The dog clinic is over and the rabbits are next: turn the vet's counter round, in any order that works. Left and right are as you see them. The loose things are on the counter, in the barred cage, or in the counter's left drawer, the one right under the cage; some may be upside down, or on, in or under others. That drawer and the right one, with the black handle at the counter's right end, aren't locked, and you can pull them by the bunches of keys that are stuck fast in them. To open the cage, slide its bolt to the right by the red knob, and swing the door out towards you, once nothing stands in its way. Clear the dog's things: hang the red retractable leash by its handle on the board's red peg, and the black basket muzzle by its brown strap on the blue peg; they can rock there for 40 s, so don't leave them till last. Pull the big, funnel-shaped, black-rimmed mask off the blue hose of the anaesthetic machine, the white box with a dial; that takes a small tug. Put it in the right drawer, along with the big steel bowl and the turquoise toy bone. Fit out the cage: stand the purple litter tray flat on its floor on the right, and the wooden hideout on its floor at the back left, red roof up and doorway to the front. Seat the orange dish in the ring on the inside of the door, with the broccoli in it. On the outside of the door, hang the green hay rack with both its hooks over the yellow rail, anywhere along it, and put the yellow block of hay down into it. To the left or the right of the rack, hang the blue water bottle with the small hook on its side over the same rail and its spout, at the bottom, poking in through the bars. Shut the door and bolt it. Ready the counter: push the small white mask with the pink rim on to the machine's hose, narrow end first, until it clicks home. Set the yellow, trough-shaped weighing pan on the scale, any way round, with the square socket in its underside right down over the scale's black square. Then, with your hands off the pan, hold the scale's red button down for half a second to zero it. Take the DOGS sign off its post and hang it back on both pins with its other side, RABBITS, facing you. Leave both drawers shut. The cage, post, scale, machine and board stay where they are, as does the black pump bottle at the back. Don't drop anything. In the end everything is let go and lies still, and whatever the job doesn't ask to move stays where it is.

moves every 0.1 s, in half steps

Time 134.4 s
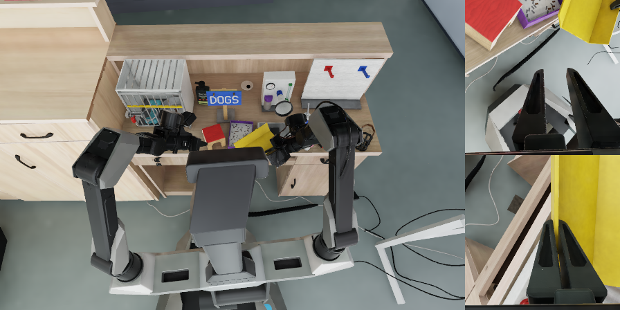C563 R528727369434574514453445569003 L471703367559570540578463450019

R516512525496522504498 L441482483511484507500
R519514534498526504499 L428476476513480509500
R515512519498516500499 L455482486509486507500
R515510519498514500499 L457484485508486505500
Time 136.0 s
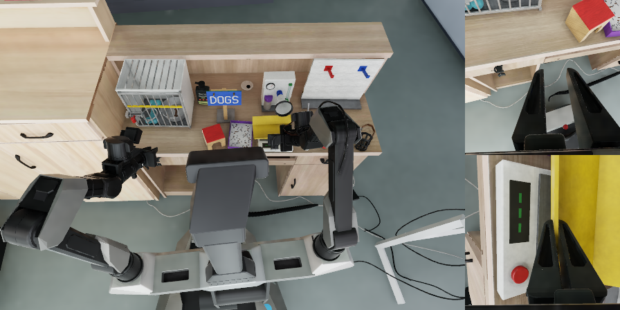C563 R538730389448572547497444583003 L430687353521560577598490481019

R507512509502506500499 L463488489508490505500
R509516509 L463490489506490504500
R507514507500504500499 L471488492506490504500
R508512505 L477492492506492504500
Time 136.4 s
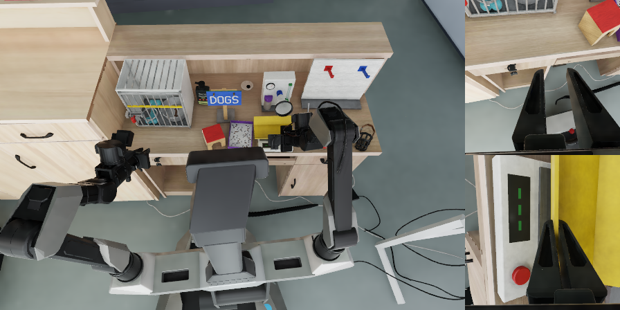C563 R539732390449572548499444583003 L425686352516558580599493486019

R506508504500504500499 L480494494504494504500
R507508507 L480496494504494502500
R505506506 L482494495504494502500
R505506506502504500499 L482496495502494504500
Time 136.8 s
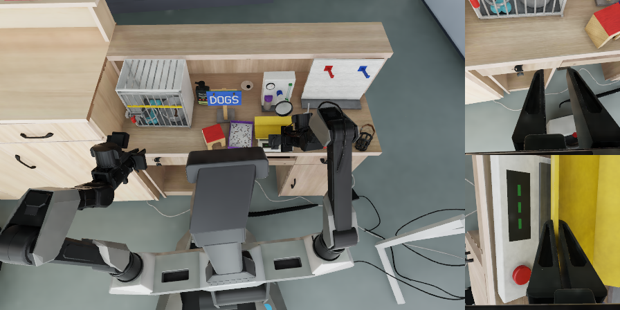C563 R539733390450572548501444583003 L422684351512556582599494489019

R505506506 L482496495504496504500
R504506502 L488498497
R504504502 L494500498
R504504500
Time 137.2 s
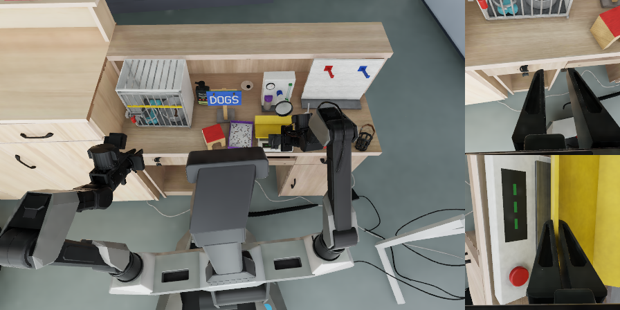C563 R540733391450571550502443582003 L419684350510555583600496491019

R504502500
hold
hold
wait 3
R502498500502502502499
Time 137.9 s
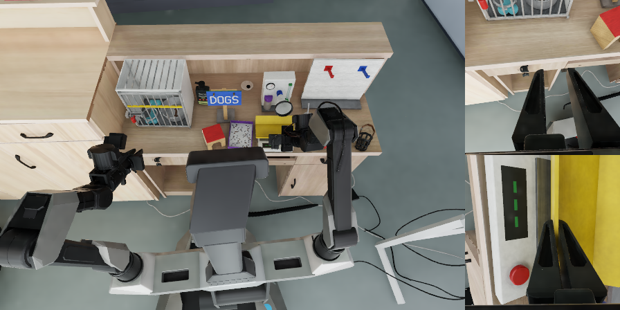C563 R540734391451571550502443582003 L419684350510555583600496491019

R506496498504502502499
R504498498
hold
R502500500
